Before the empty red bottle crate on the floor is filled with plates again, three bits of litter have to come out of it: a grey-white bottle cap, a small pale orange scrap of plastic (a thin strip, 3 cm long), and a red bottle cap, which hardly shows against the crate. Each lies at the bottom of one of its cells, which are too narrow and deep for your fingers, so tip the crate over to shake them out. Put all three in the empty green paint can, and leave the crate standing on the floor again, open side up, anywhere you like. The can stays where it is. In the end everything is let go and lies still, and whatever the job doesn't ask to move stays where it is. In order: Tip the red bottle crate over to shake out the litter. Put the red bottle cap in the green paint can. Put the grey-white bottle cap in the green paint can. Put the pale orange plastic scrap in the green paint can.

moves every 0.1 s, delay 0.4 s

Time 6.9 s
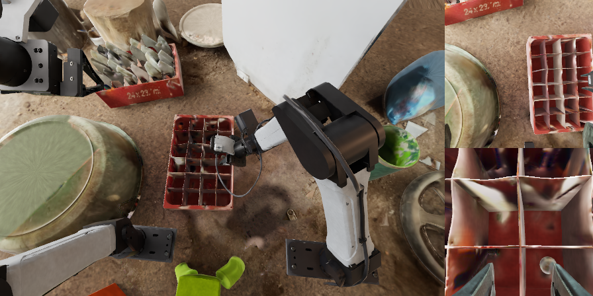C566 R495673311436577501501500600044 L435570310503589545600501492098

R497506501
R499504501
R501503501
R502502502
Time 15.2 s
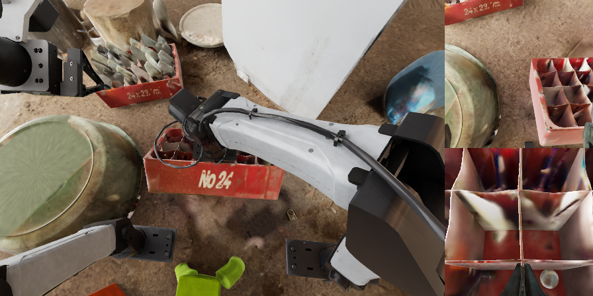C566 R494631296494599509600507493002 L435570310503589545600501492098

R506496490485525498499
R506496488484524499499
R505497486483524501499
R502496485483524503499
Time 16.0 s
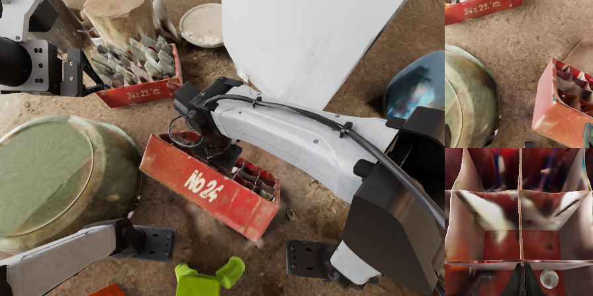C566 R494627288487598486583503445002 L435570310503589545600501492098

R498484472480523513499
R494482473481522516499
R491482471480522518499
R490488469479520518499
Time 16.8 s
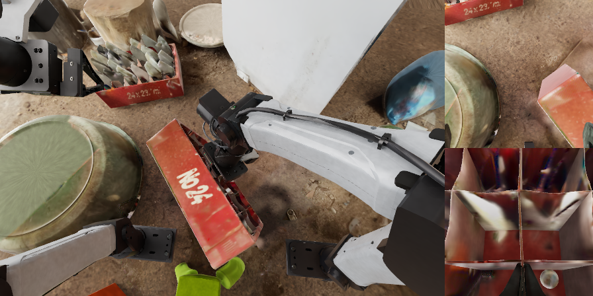C566 R492629281462590478553502415002 L435570310503589545600501492098

R493498481487504515499
R493499483490500515499
R493501484491498515499
R493506483491496514499
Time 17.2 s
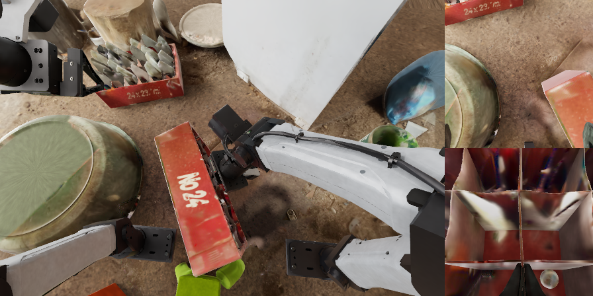C566 R491634277449583479537499407002 L435570310503589545600501492098

R493511483491496513499
R496519484489496511499
R500528484486497508499
R513529490483501506499
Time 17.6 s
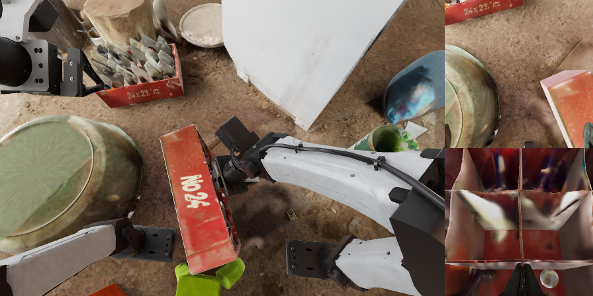C566 R491639276442580483532503405002 L435570310503589545600501492098

R523525495483504506499
R528520500486503508499
R526517503490500510499
R523517501492496512499
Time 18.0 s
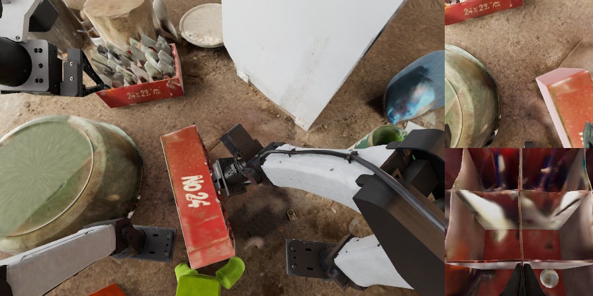C566 R491646278438577486530508405002 L435570310503589545600501492098

R526522500494495510499
R526518496494495511499
R528515494493496511499
R532515494492496512499
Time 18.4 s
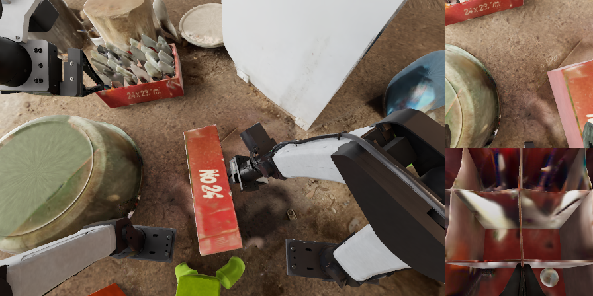C566 R501653283436576488520501402002 L435570310503589545600501492098

R535514495492496513499
R536514495492497515499
R536514496492497517499
R535513495492498517499
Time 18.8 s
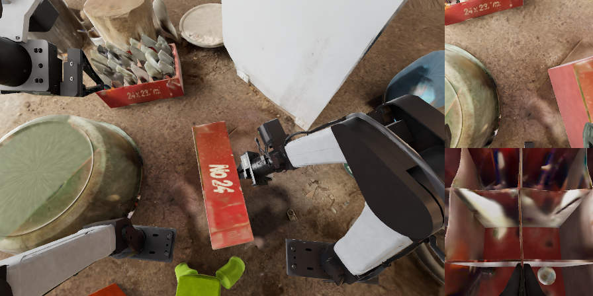C566 R507654287426566485522502402002 L435570310503589545600501492098

R533512495493500517499
R531511493493501517499
R529510493492501518499
R525510492493501518499
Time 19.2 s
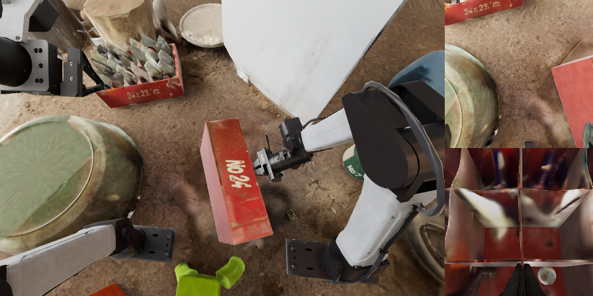C566 R517655290417553481524503403002 L435570310503589545600501492098

R521509490493502517499
R516508489493503515499
R512506488494503513499
R509505488494503512499
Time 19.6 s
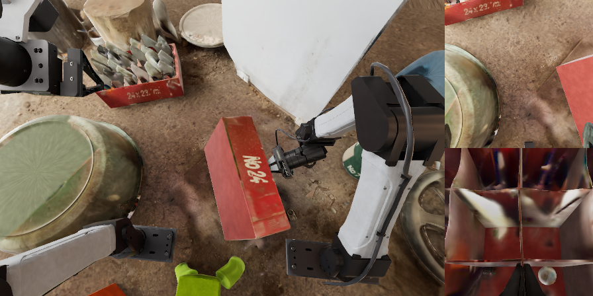C566 R528657293410538478525503403002 L435570310503589545600501492098

R508504488494502511499
R507503488494502511499
R507503488494502511499
R507503488494503511499
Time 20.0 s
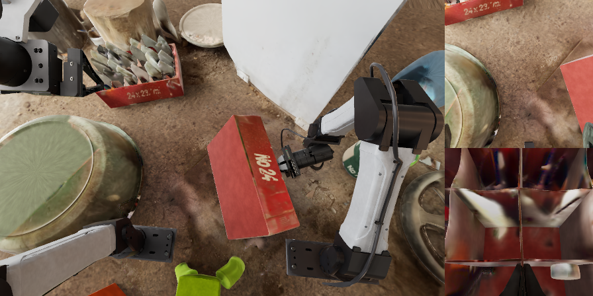C566 R533659294407530478524503403002 L435570310503589545600501492098

R504502487494503510499
R501500486494502509499
R499499486494502508499
R498499486494502507499
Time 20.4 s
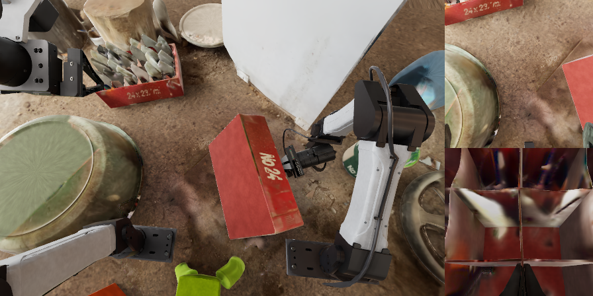C566 R536660294406525478524503403002 L435570310503589545600501492098

R498499486494502507499
R498499486494502507499
R497499486495501506499
R496499488495501505499
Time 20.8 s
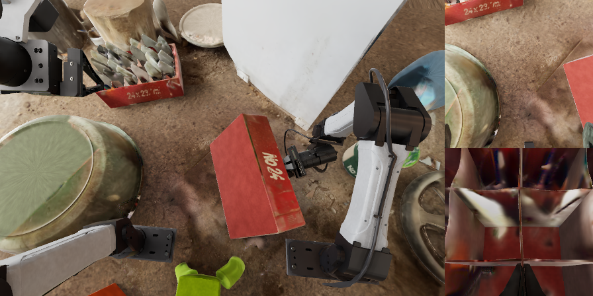C566 R537660295405523478523503403002 L435570310503589545600501492098

R497499490496500503499
R498499492496500501499
R499500494497499500499
R499500495497499500499
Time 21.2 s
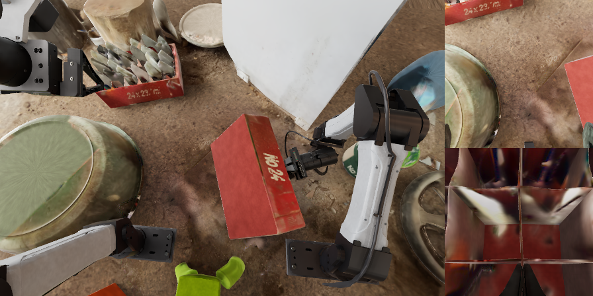C566 R538660294404519480521503402002 L435570310503589545600501492098

R499500496
R499500496
R500500496
R500501496
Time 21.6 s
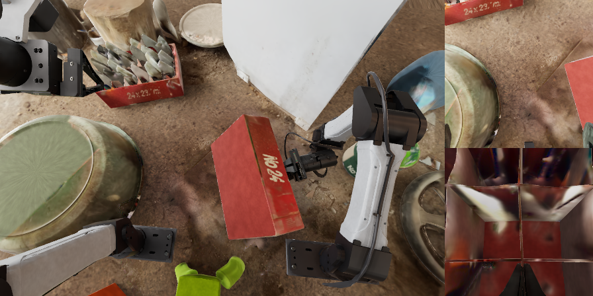C566 R537660293403516481520503402002 L435570310503589545600501492098

R500501496
R500501497
R500501497
R500501497
R500501497
R500501497
R500501497
R500501497
R500501497
R500501497
R505504499498503501499
R510506502498508502499
R520513504498509507499
R529520506497508510499
R529520508499507510499
R524518506501504508498
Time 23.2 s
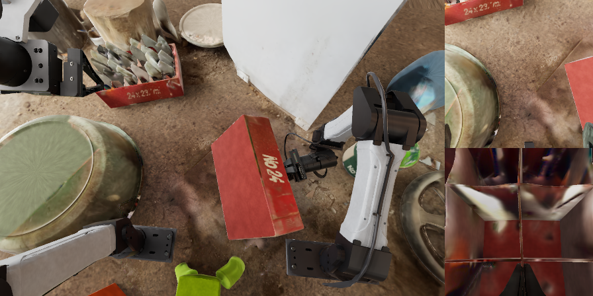C566 R537660292403515481519502402002 L435570310503589545600501492098

R515511505503502504498
R510507504504501501498
R501500503504501495498
R495496502505501490498
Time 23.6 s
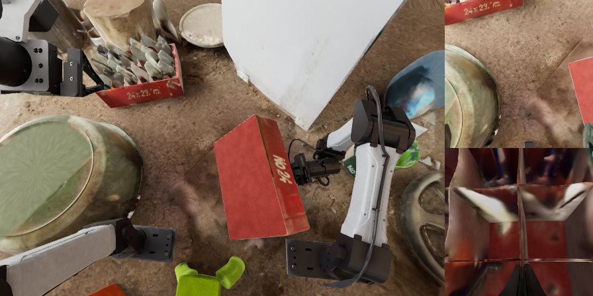C566 R543664293401502488512497401003 L435570310503589545600501492098

R502501505504501495498
R511507508503500503498
R506506505504500500498
R497499503505501493498
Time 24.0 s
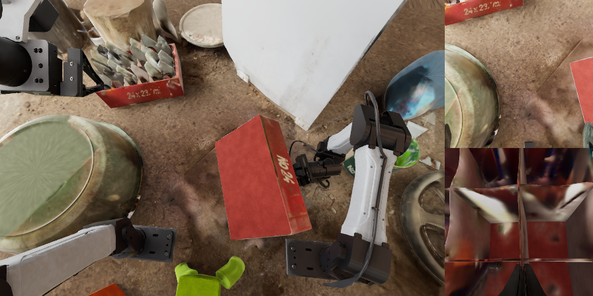C566 R544664293401500489511497401003 L435570310503589545600501492098

R502501505504501496498
R509507508503500503498
R506505506503500500498
R497499503504501494498
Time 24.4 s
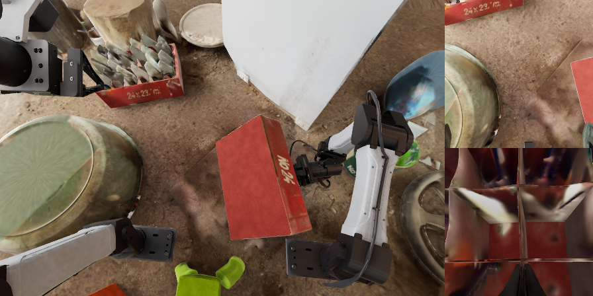C566 R545664292401501489511498401003 L435570310503589545600501492098

R484489502505500487498
R474483501505498483498
R470482501504496482498
R471485501502496482498
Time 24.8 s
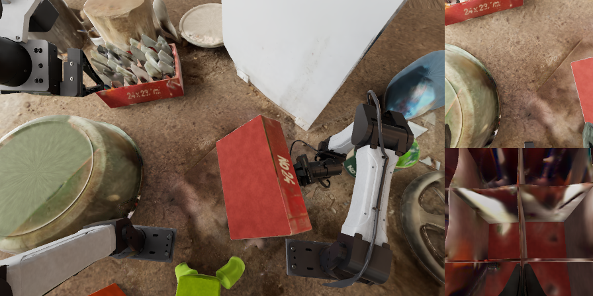C566 R545665292401501489511498401003 L435570310503589545600501492098

R473488501499498482499
R475490501499499482499
R474491501499498482499
R473492501500497480499
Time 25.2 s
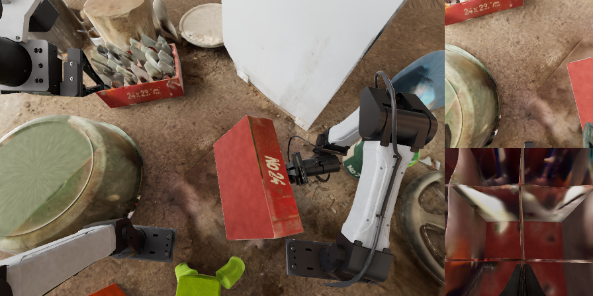C566 R537659291403519486514503401002 L435570310503589545600501492098

R472493500500498479499
R475495500500499479499
R480497501500500481499
R484499502500502484499
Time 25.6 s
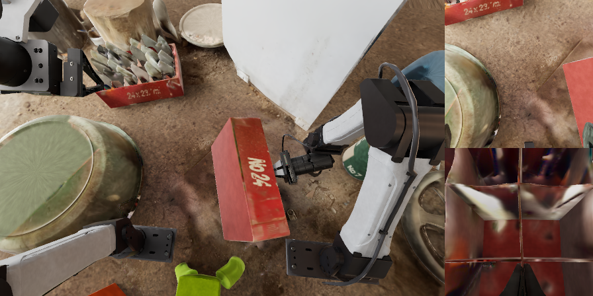C566 R528656289408536485517503401002 L435570310503589545600501492098

R488499503501503487499
R491500503501503489499
R493500504501503490499
R494500504501503491498
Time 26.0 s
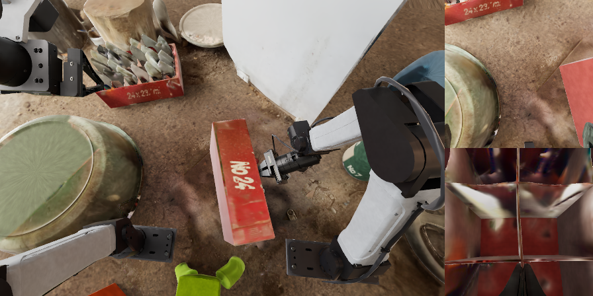C566 R519654288418554482522501402002 L435570310503589545600501492098

R494500505501504492498
R494499505501504492498
R495500505501504493498
R498500505501504494498
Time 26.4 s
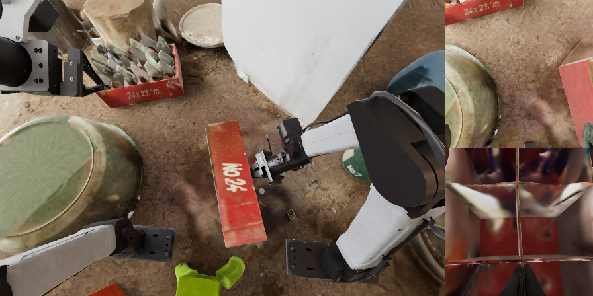C566 R515654287423561482522500403002 L435570310503589545600501492098

R499501505501503495498
R500501505501503496499
R500501505501503497499
R500501505501503497499
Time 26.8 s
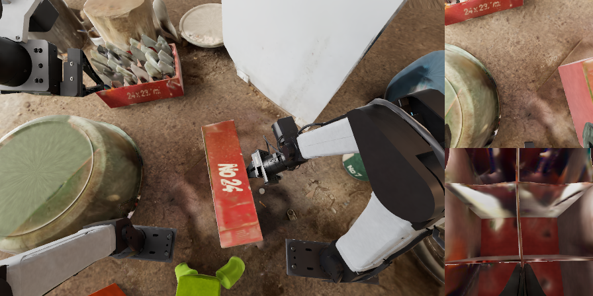C566 R513653287425565483522500402002 L435570310503589545600501492098

R500501505501503497499
R501501505500503497499
R501502505500502498499
R502502505
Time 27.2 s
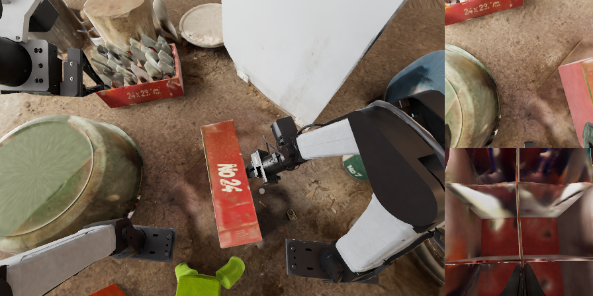C566 R513653287426565484522500402002 L435570310503589545600501492098

R502502505
R502502505
R502502505
R502502505
